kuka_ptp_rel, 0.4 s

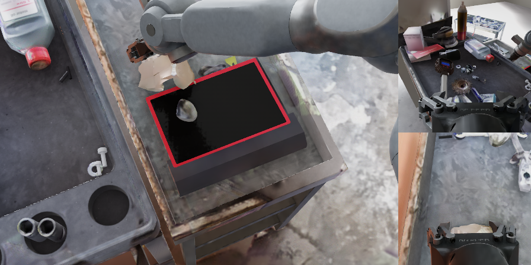R joints -166 -88 81 57 141 -22 31, 620 18 -167, 36 10 -93, 26 -97 0, 80. L joints 143 -53 -112 -121 -53 35 52, 291 455 174, 73 -33 -59, -38 -92 5, 102. Camera 79 25 865, 31 -6 -95, -18 -98 0

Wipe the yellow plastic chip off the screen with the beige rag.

R: GRIP(79.7)
